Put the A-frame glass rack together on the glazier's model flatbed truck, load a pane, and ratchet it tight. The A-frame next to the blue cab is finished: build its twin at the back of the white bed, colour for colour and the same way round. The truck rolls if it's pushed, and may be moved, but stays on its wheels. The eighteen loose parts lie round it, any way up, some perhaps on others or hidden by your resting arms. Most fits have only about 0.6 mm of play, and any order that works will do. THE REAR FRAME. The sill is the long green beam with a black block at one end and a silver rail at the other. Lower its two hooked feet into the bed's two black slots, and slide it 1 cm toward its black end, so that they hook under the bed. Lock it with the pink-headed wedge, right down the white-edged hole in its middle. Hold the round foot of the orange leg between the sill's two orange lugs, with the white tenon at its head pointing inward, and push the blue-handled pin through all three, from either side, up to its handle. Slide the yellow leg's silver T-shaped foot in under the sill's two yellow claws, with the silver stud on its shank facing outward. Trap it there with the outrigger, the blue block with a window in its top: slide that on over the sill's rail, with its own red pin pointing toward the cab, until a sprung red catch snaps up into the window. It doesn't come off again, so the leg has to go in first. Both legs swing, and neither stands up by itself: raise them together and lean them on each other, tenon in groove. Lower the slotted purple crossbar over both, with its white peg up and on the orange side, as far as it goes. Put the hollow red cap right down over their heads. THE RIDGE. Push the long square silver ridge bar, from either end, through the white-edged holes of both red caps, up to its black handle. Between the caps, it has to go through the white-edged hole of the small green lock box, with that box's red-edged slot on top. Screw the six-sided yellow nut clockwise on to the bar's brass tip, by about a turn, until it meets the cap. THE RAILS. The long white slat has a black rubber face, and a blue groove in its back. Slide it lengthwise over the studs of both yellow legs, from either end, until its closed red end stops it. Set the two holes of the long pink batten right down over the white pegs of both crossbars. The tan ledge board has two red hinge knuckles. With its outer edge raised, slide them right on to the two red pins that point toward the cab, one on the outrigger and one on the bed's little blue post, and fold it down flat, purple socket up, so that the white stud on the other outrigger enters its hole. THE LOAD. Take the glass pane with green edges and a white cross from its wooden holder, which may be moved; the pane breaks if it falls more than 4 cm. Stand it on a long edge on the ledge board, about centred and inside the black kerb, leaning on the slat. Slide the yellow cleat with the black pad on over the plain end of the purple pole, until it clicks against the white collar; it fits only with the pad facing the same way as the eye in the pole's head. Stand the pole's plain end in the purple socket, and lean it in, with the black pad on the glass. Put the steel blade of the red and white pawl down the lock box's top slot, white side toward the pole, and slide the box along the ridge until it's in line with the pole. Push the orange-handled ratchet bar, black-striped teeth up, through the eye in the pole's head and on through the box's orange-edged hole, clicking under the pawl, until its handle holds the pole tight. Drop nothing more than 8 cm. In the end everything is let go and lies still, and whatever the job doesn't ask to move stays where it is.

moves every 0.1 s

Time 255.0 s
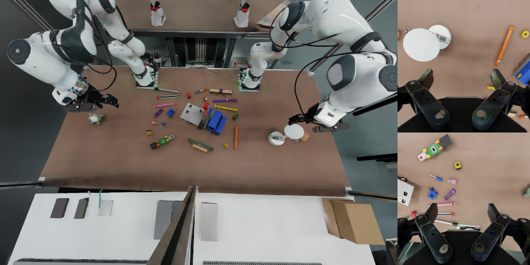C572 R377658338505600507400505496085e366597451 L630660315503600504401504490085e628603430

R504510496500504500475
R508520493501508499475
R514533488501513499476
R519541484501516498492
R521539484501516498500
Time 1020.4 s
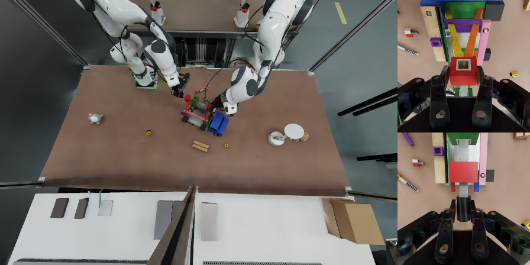C572 R467698385517598495456503410024e372595465 L517696360456587521456500410041e607601443

R505501497505500495490
R506501497503500498490
R506500496500499501490
R506500495498499503490
R506500494496497504490
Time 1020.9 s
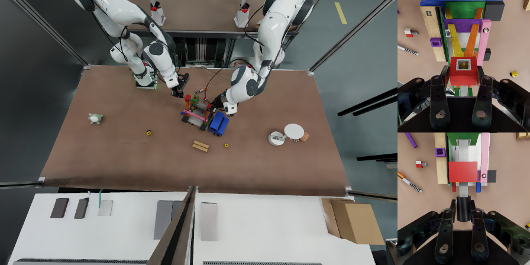C572 R467698384519598497456506411024e371595465 L517696360456587521456500410041e607601443

R506500494494496505490
R507501494494497503490
R508502495495497501490
R508502496498499498490
R508502496501500496490
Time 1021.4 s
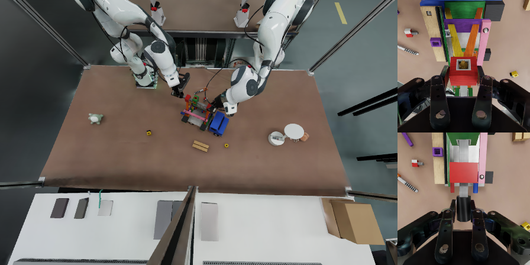C572 R467698384518598494457502410024e372595465 L517696360456587521456500410041e607601443

R508502497504501496490
R508501498506502496490
R507501496505501498490
R506501495504500500490
R506501494502499502490
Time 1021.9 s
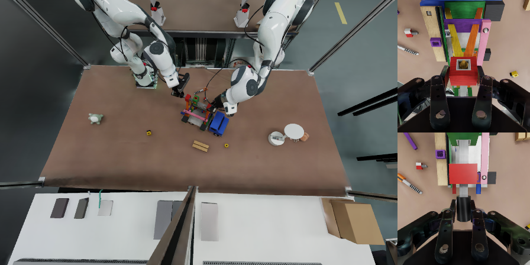C572 R468698385520598497455506411024e371595465 L517696360456587521456500410041e607601443

R506500494500498504490
R506501493497497504490
R506501492494496505490
R507502493495497503490
R508502495496498501490
R509503495499499499490
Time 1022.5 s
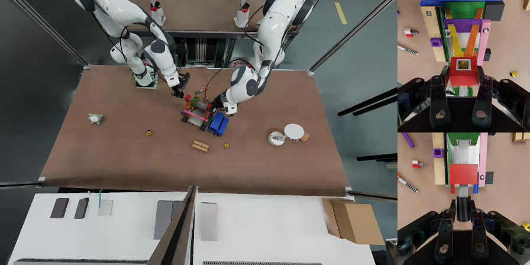C572 R467698384518598494457503410024e372595465 L517696360456587521456500410041e607601443

R509503496501500498490
R509502496
R509501495502500500490
R509501495
R509501495
R509501495
R509501495
R509501495
R509502495
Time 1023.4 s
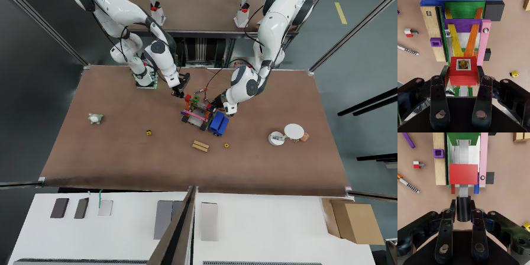C572 R468698384518598495456504410024e372595464 L517696360456587521456500410041e607601443

R508502495
R506502496
R504501497
hold
R498501500
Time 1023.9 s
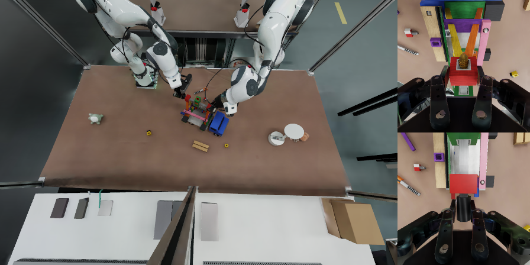C572 R470698382518598496456504410024e375596462 L517696360456587521456500410041e607601443

R496501501
R496501502
R496501502
R496501502
R496501502
R496501502
R499501502
R501501501
R503501500501500499490
R504501500503500498490
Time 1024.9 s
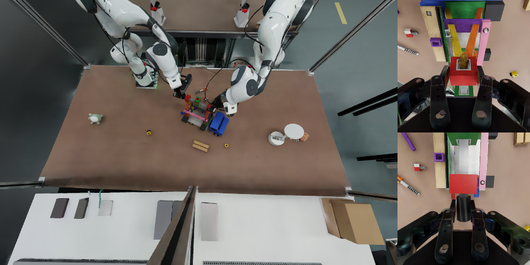C572 R470698382519598496457505410024e375596462 L517696360456587521456500410041e607601443

R505501499
R506501498
R507501497499500501490
R509501497498500502490
R510501496496500502490
R510501496495500503490
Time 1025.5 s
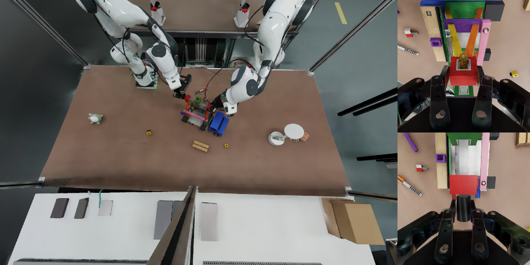C572 R471698382520598498457507410024e375596462 L517696360456587521456500410041e607601443

R510501496495500503490
R511501496496501503490
R510501496498501502490
R510501496499501501490
R510501496
R509501497
R509501497
R509501497
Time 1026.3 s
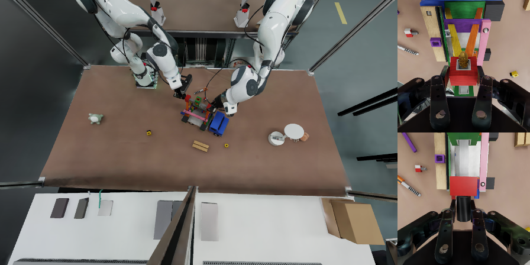C572 R471698382520598497457505410024e375596462 L517696360456587521456500410041e607601443

R508501497
R506501498
R504501498
R504501498
R502501499
R500501500
R499501500
R498501501
R497501501
R497501502
R497501502 L499500501500500501520
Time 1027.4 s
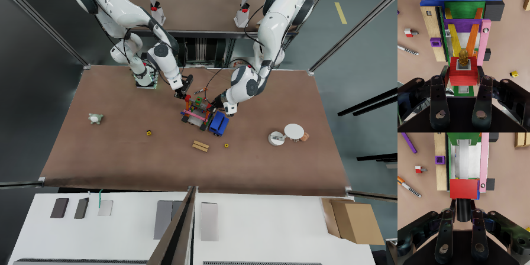C572 R472698381519598497457506410024e376596461 L517696360456587521456500410041e607601443

R497501502 L499500501500499501520
R497501502 L499500501500499501520
R497501502 L500500500500499501515
R497501501 L503499496
R497501501 L506499494
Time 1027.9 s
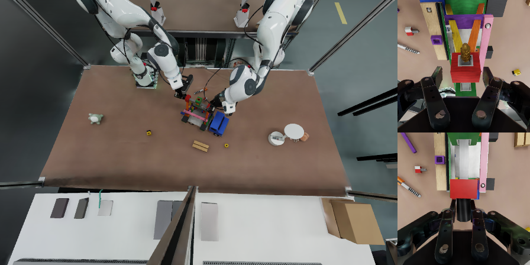C572 R472698381519598496457505410024e376596461 L516695361456587522455500411061e606601444

R497501501 L506500494
R497500501 L505500495
R497500501 L504500498
R497500501
R497500501
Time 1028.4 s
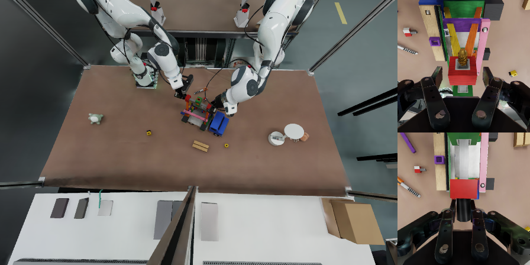C572 R472698381518598496457504410024e376596461 L517696360455587521457499410061e607601443

R497500501
R497500501 L500499502
R497500501 L500499502
R497500501 L500499502
R497500501 L500499502
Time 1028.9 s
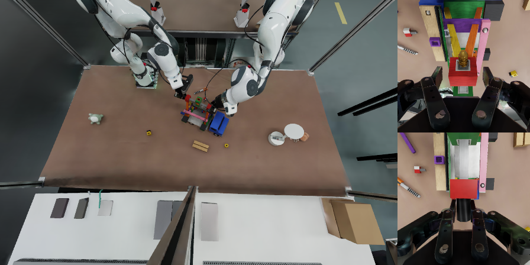C572 R472698382519598495456504410024e376596461 L517696360455587521457499410061e607601443

R497500501 L500498502
R498500501 L499498501
R498500500 L499499501
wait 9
L505490497
L511480495
